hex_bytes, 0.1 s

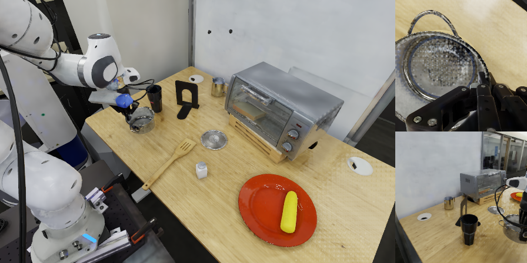R -295 617 688, 3 100 0, -98 3 21, 4. Camera 732, 0 71 70, 100 0 0

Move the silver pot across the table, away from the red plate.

75F913847808800801FFC
